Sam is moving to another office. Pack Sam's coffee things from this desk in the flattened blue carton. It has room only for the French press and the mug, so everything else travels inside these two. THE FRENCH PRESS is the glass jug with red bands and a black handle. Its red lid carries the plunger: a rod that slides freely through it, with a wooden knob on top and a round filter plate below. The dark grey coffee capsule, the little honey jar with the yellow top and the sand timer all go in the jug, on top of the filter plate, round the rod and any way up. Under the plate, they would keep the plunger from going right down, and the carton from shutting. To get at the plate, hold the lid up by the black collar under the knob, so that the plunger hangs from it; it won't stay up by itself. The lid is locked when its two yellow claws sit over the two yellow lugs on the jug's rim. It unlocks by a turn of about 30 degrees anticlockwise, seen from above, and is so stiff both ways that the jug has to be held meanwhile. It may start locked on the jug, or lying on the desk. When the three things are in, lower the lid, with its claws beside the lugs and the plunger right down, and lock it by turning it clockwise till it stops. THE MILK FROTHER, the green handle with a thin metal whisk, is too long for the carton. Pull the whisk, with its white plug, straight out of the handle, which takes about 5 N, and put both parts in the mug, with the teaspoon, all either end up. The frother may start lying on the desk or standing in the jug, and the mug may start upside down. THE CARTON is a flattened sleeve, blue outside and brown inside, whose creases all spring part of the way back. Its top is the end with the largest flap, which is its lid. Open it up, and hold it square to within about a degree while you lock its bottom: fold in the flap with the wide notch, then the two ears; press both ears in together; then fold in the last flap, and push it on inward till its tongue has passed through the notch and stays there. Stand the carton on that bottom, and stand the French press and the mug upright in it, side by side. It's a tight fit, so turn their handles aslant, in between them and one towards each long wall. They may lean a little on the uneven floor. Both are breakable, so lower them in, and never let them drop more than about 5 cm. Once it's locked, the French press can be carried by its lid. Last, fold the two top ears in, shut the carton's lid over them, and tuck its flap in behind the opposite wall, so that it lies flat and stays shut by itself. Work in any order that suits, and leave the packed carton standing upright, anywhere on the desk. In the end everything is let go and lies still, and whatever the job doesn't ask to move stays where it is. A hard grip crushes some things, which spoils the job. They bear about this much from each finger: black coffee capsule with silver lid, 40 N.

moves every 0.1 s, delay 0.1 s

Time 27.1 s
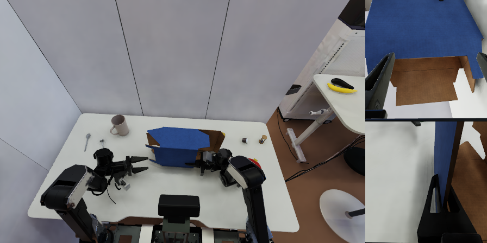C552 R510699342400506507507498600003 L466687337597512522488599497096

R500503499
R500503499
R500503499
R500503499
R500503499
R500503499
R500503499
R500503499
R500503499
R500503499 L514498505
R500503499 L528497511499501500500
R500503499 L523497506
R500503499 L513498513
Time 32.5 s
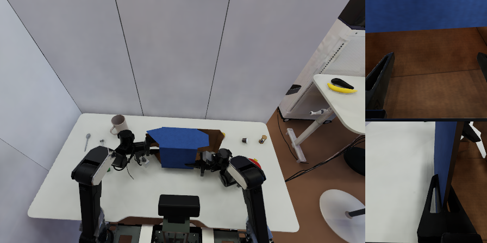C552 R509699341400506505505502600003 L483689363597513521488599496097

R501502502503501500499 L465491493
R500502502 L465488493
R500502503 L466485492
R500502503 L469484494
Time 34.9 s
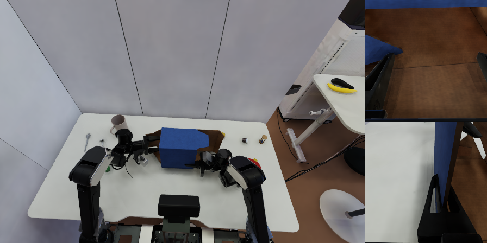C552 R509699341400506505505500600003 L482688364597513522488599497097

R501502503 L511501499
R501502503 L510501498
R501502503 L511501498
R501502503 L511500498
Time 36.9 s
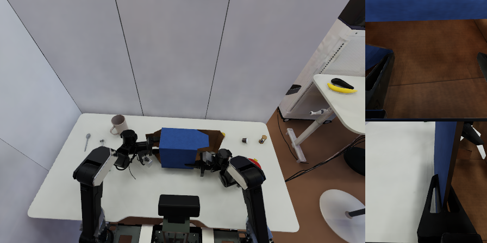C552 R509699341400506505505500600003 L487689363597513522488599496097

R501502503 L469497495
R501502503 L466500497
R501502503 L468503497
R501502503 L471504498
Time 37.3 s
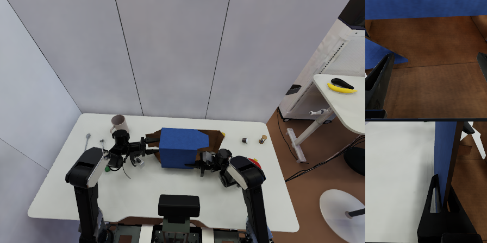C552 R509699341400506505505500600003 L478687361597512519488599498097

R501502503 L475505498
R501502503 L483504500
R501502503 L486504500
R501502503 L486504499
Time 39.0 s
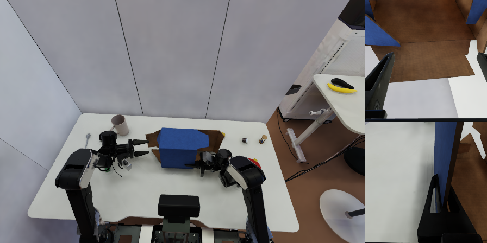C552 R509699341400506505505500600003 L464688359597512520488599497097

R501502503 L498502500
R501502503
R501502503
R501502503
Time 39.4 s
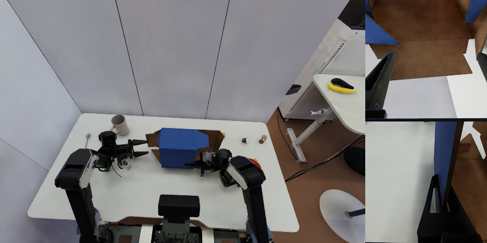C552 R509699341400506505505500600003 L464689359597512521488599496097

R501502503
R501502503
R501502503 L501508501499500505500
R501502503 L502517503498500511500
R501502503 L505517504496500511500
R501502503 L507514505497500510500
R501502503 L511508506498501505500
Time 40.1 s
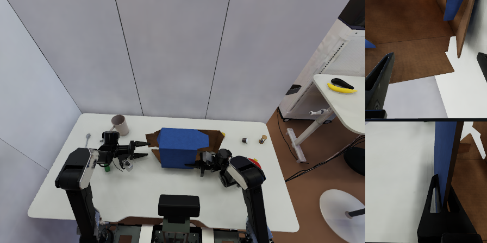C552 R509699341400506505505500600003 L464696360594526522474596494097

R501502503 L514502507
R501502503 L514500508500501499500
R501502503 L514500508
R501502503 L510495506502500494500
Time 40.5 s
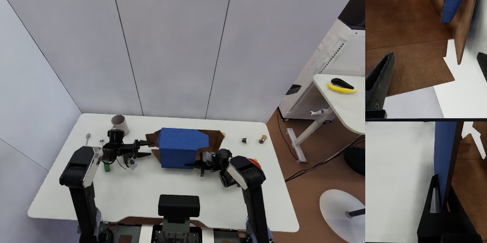C552 R509699341400506505505500600003 L468697362593529521472596492097

R501502503 L507489504504500490500
R501502503 L502489499504501489500
R501502503 L500489497503501488500
R501502503 L502488498502501491500
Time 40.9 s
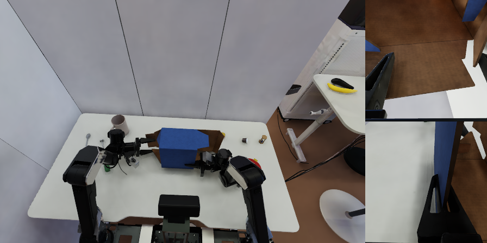C552 R509699341400506505505500600003 L471692364596515522486599496097

R501502503 L506489498502501495500
R501502503 L515492498
R501502503 L523496497501501501500
R501502503 L518499497
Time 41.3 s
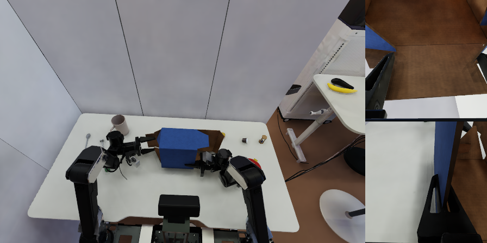C552 R509699341400506505505500600003 L473689364597509523492600497097

R501502503 L517498496500502501500
R501502503 L518498498500501501500
R501502503 L520498497
R501502503 L514498497
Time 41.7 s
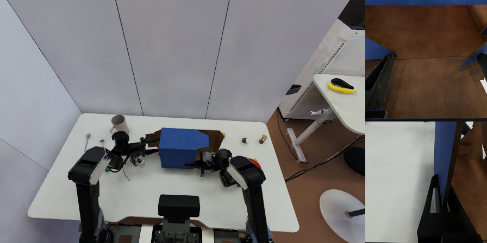C552 R509699341400506505505500600003 L478689363596511524490599496097

R501502503 L513498497500503501500
R501502503 L513498497
R501502503 L513498497
R501502503 L513498497
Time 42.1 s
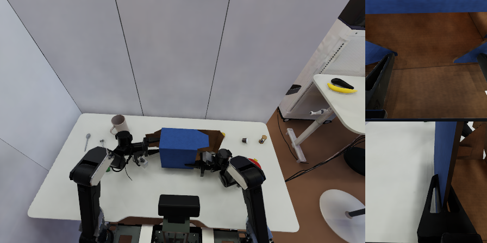C552 R509699341400506505505500600003 L482689363596513524488599496097

R501502503 L513498497
R501502503 L513498497
R501502503 L511499497
R501502503 L508499497
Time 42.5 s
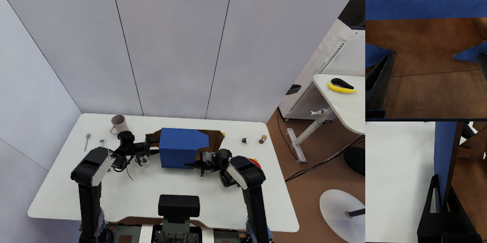C552 R509699341400506505505500600003 L484689363596513524488599496097

R501502503 L507499497
R501502503 L506498497
R501502503 L506498497
R501502503 L507499497
R501502503 L505499498
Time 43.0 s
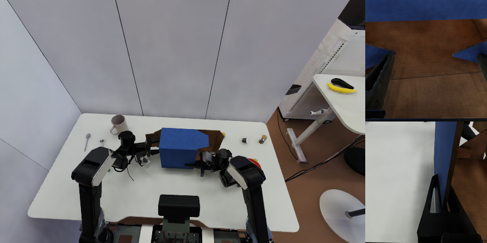C552 R509699341400506505505500600003 L485689363596513523488599496097

R501502503 L503499498
R501502503
R501502503
R501502503
R501502503
R501502503
R501502503 L485498499
R501502503 L470497499
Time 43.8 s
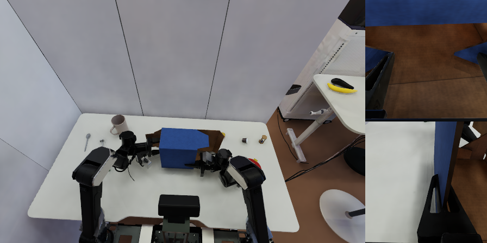C552 R509699341400506505505500600003 L486689362597512521488599496097

R501502503 L461497503500497501500
R501502503 L456499507499495501460
R501502503 L456500507499496501460
R501502503 L457500508499496501460
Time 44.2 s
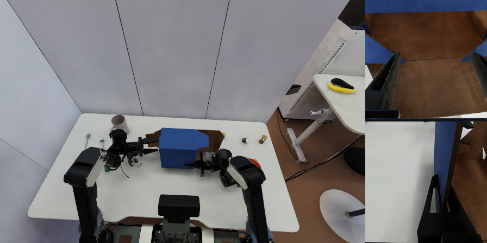C552 R509699341400506505505500600003 L474687361598511518489599498073

R501502503 L457498511499495501467
R500502503 L457497514500495501479
R501502503 L461497514500496501492
R501502503 L479499525499496501500
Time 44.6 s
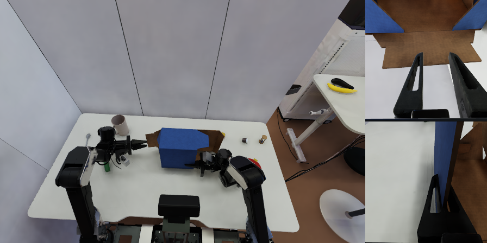C552 R509699341400506505505500600003 L460686363598512519488599498031

R501502503 L496501536498496501500
R501502503 L501504528
R501502503 L513504511
R501502503 L524503501
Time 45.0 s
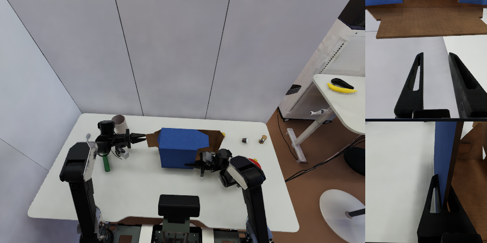C552 R509699341400506505505500600003 L460686373597512520488599497030

R501502503 L519503496
R501502503 L508504484
R501502503 L501503474499497501500
R501502503 L499502480
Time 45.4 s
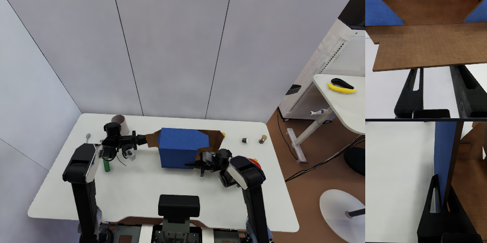C552 R509699341400506505505500600003 L468686368597512520488599497030

R501502503 L506502481
R501502503 L513502477
R501502503 L511503481
R501502504 L515503484
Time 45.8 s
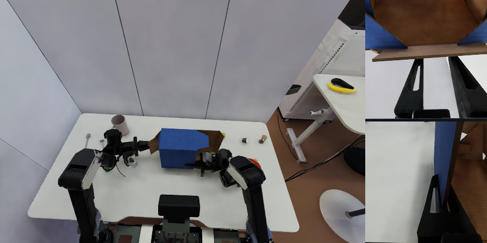C552 R509699341400506504504499600003 L471686360597513522488599497030

R501502504 L519503486
R501502504 L522503487
R501502504 L522503490
R501502504 L518503495
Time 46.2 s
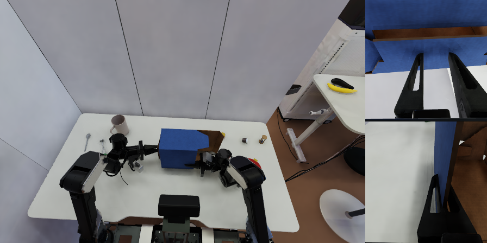C552 R509699341400506504504499600003 L479686356597513522488599497030

R501502504 L515503498
R500502504 L514503498
R500502503 L517503497
R499502503 L518504496
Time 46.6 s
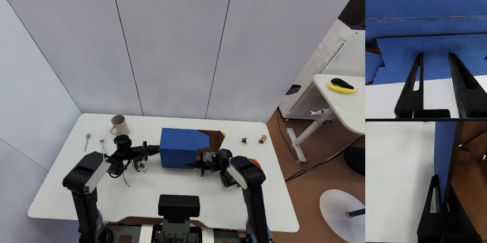C552 R510699341400506505505499600003 L483686355596512524488599497030

R499502503 L518504497
R499502502 L509503501
R499502502 L503502502
R499502502 L485502499
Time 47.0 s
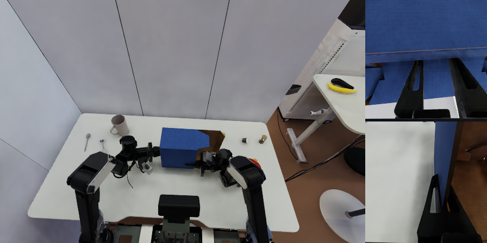C552 R510699341400506505505499600003 L489686353597513521488599497030

R499502502 L470502496
R499502502 L465502499500497500500
R500502502 L464502496499496500530
R500502502 L463503492499496501530
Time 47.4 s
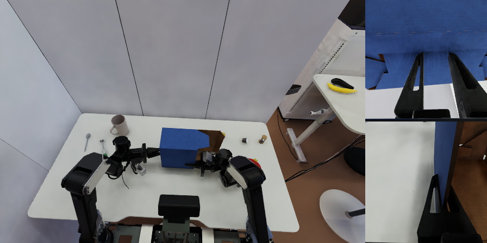C552 R510699341400506505505499600003 L481686351598512519489599497036

R500502502 L463502492500496501517
R500502502 L471502490499496501500
R500502502 L478503489498496501500
R499502502 L483502489499496501500
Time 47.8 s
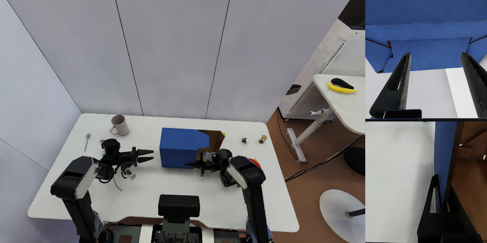C552 R510699341400506505505499600003 L471686346598511519489599498059

R500502502 L485502492499496501500
R500502502 L487503493499497501500
R500502502 L489503495499497501500
R500502502 L490503496499497501500
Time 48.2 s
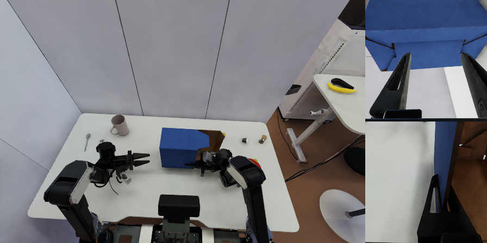C552 R510699341400506505505499600003 L467685342597512519488599498059

R500502502 L490503497499497501500
R500502502 L490503497499497501500
R500502502 L490503497499497501500
R500502502 L491502499499497500500
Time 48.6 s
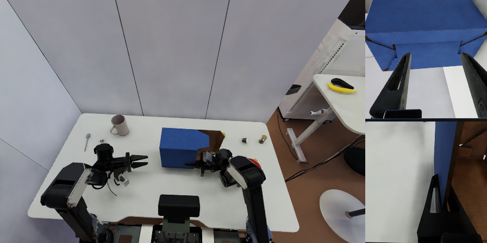C552 R510699341400506505505499600003 L466685340597512519488599498059

R500502502 L493503501499497500500
R500502502 L494503502499497501500
R500502502 L495503503499497501500
R500502502 L495502503499497501500
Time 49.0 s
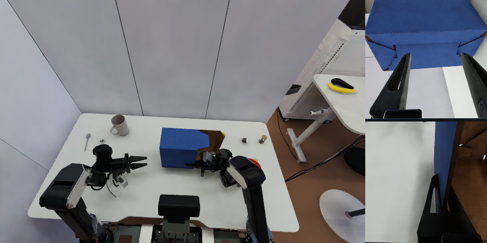C552 R510699341400506505505499600003 L465686339597512519489599498059

R500502502 L495502503499497501500
R499502502 L496502503
R500502502 L498501502
R500502502
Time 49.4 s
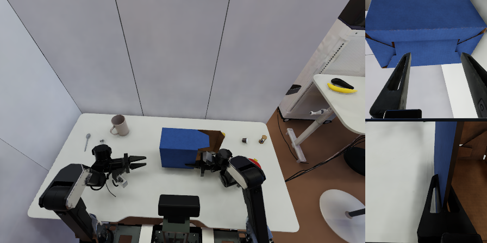C552 R510699341400506505505499600003 L464686339597512521488599497059

R500502502
R499502502
R500502502
R500502502
R500502502
R501490495503503496499 L486494500498498499538
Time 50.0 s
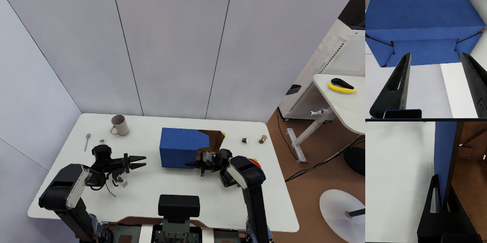C552 R510699341400506505505499600003 L464686339597513521488599496059

R503478488506505492499 L473487501496496498538
R503475487505504494499 L476485503498496498523
R504468483509505494499 L483491509494493497505
R505466480515507490499 L485496514488491495500
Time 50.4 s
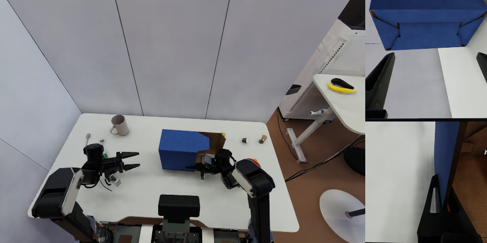C552 R510699337402518511511499599003 L456683340596512526490599490096

R506462478515507487499 L484499517487489495500
R506461478514506487499 L484501517486489494500
R505462482514505487499 L484500516487489494500
R505464485513504486499 L484501516487489495500
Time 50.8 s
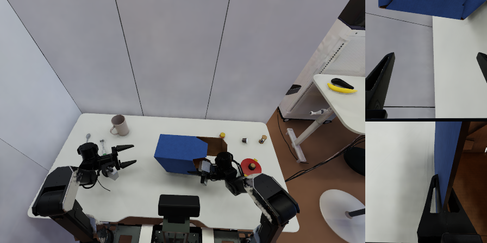C552 R513694329411539522519487597003 L450681347592511537501595470096

R506466489512503485499 L484500516486489494500
R507467491510502485499 L484499517486489494500
R509469494508501485499 L483498518487489495500
R510471496508501485499 L484498518487489494500
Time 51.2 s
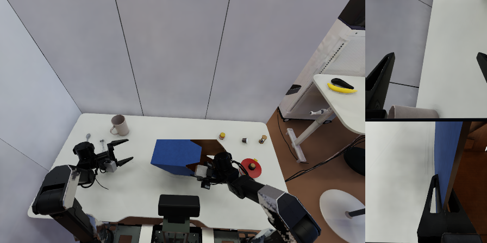C552 R516689324425560528518477596003 L444682354586514549514586451096

R511473499507500485499 L484498517487488494500
R511474500505499484499 L484499517487489495500
R512476502504499484499 L484499517486489494500
R511478503504499484499 L484497518486489494500
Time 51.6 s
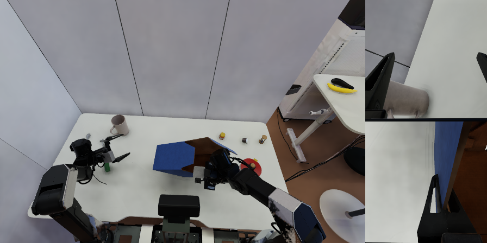C552 R522685321444578528511473596003 L438682361578519560529573438096

R510480504503498484499 L484497517486489494500
R509482504502497485499 L484497517487489494500
R508484506502498485499 L484498517487489494500
R507486506502498485499 L484498518486489494500
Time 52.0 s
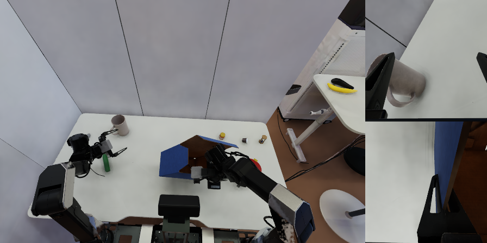C552 R529682319468592523502477597003 L431681367569527567545556431096

R505489506501497485499 L484498518486489494500
R504493505500497485499 L484498518487489494500
R501497506499497485499 L484498518486489494500
R500500506498497485499 L484499518486489494500
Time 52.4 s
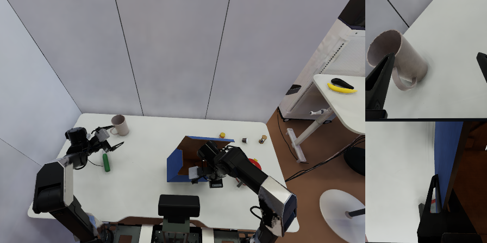C552 R534680318493598517494483598003 L425681374560536571561537430096

R497505506497498490499 L484497518487489494500
R495509506495498495499 L484498518486489494500
R495506507496499499499 L485498517487490495500
R496505507497500501499 L488498515490492496500
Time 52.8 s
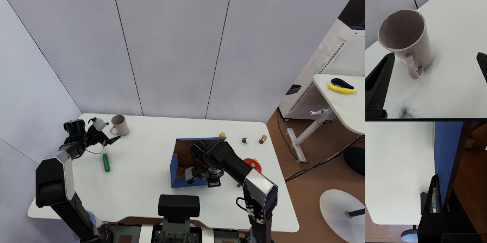C552 R535682318507599509489492599003 L419681381552547571574518435096

R497506505497500501499 L490499512492493496500
R497506505 L494499507495496497500
R498506504 L495500506496497498500
R499505504 L495500506495497498500
